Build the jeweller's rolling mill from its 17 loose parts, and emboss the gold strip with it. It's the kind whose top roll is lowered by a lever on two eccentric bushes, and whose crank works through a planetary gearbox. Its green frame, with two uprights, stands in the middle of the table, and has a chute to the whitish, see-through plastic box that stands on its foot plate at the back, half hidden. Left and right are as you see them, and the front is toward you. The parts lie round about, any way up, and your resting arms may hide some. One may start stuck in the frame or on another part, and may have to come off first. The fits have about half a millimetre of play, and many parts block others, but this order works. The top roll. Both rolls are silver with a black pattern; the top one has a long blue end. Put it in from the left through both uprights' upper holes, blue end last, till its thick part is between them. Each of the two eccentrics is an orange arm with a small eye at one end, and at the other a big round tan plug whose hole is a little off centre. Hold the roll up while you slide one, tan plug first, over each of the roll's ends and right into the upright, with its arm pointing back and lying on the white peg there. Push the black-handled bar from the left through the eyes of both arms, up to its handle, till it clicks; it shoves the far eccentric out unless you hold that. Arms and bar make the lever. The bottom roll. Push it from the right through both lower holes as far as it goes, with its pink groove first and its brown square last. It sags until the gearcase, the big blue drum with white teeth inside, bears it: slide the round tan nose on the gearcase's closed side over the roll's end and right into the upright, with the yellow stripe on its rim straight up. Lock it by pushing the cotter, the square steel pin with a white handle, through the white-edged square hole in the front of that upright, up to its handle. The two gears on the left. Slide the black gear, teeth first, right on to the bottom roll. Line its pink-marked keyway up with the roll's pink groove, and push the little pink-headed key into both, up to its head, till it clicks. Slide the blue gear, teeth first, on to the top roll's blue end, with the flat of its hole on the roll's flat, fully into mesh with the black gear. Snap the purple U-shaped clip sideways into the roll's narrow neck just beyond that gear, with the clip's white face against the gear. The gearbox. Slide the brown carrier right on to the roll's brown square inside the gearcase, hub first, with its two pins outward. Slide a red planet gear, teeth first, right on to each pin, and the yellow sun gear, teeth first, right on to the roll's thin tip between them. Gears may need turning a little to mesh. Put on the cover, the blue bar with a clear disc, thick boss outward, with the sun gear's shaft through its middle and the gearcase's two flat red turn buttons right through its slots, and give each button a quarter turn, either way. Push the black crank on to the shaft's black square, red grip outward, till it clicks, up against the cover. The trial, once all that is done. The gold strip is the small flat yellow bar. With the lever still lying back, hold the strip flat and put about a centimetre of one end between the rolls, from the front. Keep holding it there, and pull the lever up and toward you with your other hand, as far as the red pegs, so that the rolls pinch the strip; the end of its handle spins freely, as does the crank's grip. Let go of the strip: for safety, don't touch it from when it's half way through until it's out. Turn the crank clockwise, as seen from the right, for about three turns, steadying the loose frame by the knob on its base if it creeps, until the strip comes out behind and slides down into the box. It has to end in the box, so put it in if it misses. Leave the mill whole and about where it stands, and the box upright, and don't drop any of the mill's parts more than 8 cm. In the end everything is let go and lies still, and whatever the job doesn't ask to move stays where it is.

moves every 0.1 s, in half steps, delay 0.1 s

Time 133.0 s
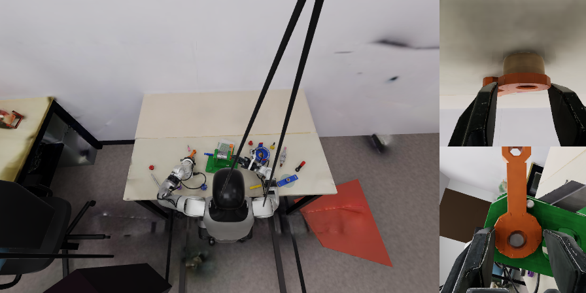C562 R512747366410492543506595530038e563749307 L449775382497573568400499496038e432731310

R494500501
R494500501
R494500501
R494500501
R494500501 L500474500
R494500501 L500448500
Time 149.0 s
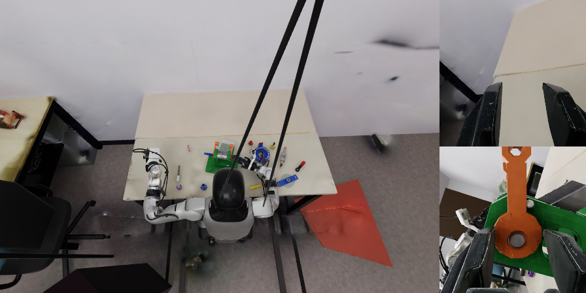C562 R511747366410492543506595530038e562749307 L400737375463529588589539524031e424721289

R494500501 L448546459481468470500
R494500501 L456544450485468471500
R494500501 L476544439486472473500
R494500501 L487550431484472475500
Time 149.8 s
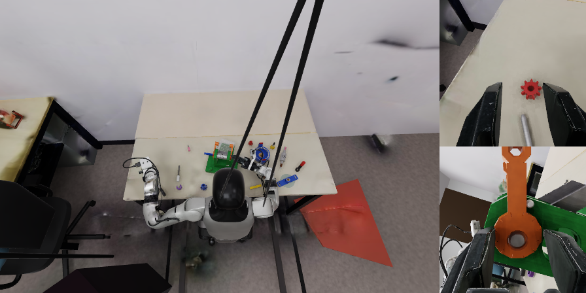C562 R511747366410492543506595530038e562749307 L395753357454557568588518545031e425724283

R494500501 L527536436483486481500
R494500501 L531534436483488481500e513520472
R494500501 L531534438483488481500e515520474
R494500501 L533534437481490481500
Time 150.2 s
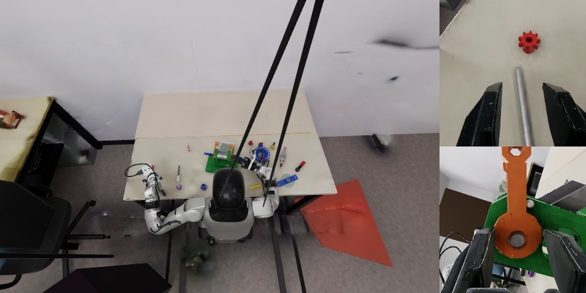C562 R511747366410492543506595530038e562749307 L401760346457569558585510551031e428727278

R492500501 L535534437479490480500
R494500501 L535534439481492481500
R494500501 L523522459486494487500
R494500501 L518518465488496490500
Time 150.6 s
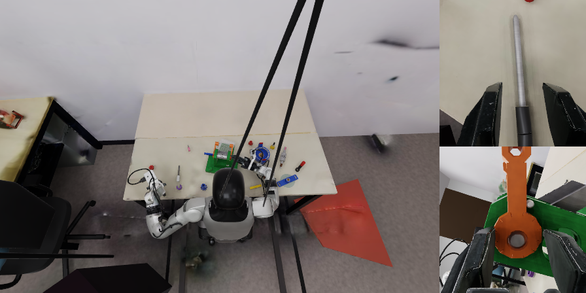C562 R511747366410492543506595530038e562749307 L408766336464580548583505555031e430729273

R494500501 L518518467490496490500
R494500501 L518520467490496490500e508506487
R494500501 L515516470489496492500e508506489
R494500501 L511514473491496494500
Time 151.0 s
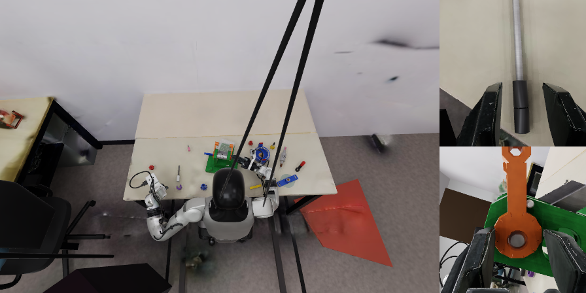C562 R511747366410492543506595530038e562749307 L411769332467584544583503556031e431730271

R494500501 L510510479493498495500
R494500501 L508510479492496497500
R494500501 L506510479492498497500
R494500501 L506512479492496497500
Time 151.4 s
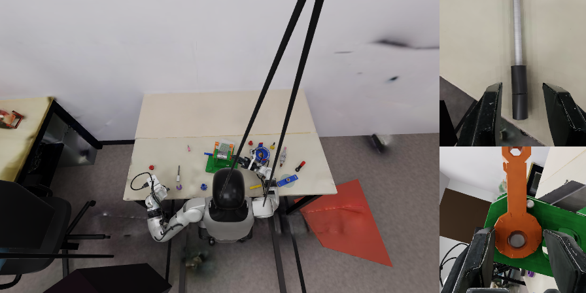C562 R511747366410492543506595530038e562749307 L413770330470586541582502557031e432730270

R494500501 L505512481492498497500
R494500501 L505510485494498497500
R494500501 L502506490
R494500501 L499502494
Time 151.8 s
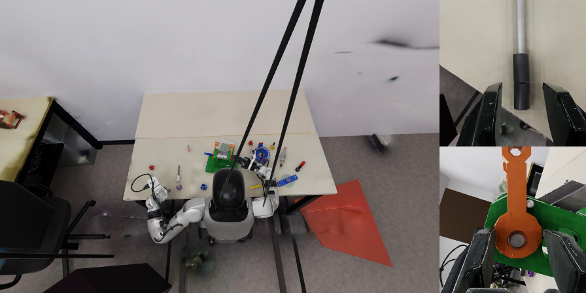C562 R511747366410492543506595530038e562749307 L414771328471587539581501558031e432729269

R494500501 L499502492
R494500501 L499502492
R494500501 L499502492
R494500501 L497502493
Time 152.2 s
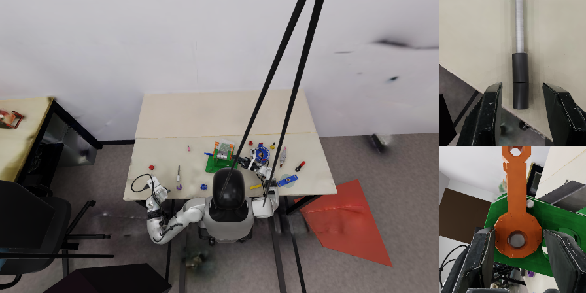C562 R511747366410492543506595530038e562749307 L414771328471587539581501558031e432728268

R494500501 L497504493e502502500
R494500501 L497504493e502504500
R494500501 L498504489
R494500501 L494504487494498501500
